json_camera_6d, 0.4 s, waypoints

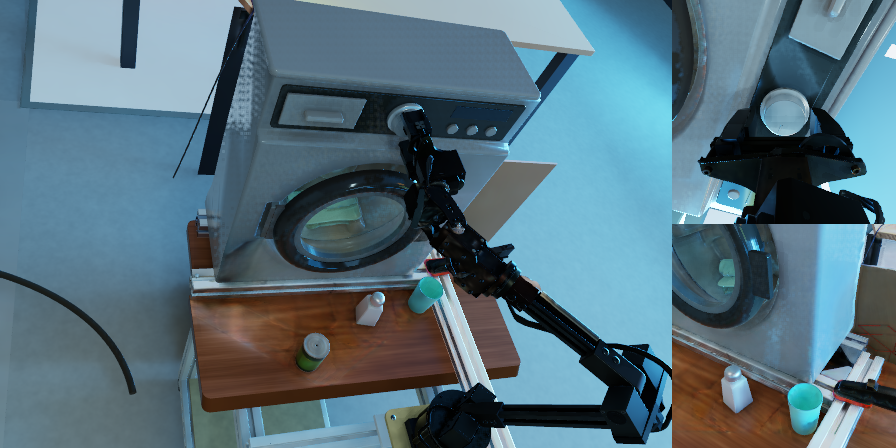R 97 -117 776, -21 -81 55, -7 -54 -84, 49. Camera 918, 31 -58 -75
{"arm": {"position": [0.097, -0.117, 0.776], "rotation": [-0.976, 0.213, -0.052, -0.074, -0.543, -0.837], "gripper": 0.049}}

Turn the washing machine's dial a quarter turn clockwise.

{"arm": {"position": [0.103, -0.096, 0.759], "rotation": [-0.975, 0.214, -0.056, -0.071, -0.540, -0.838], "gripper": 0.050}}
